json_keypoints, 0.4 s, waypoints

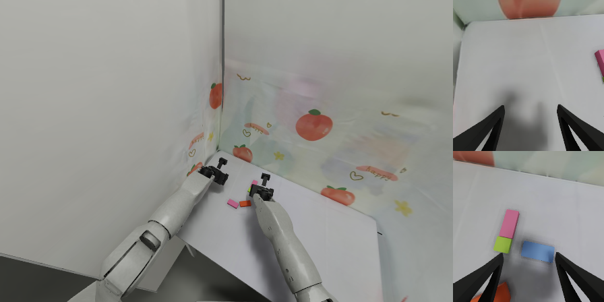R 635 -148 70, 62 -17 -76, -28 -96 -1, 72. L 730 78 75, 53 -36 -77, -56 -83 0, 71. Base. Camera 156 61 874, 70 -1 -71, 1 -100 3
{"right": {"points": [559.8, -127.5, 161.9, 647.7, -104.2, 71.1, 621.8, -192.4, 69.8]}, "left": {"points": [666.3, 122.1, 167.0, 703.8, 40.6, 75.1, 755.3, 116.1, 74.7]}, "base": [0.0, 0.0, 0.000]}

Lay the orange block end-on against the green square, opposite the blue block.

{"right": {"points": [545.6, -137.8, 155.7, 623.3, -90.6, 65.2, 622.7, -181.7, 63.0]}, "left": {"points": [666.2, 122.0, 167.0, 703.4, 40.1, 75.0, 755.6, 116.6, 74.7]}}
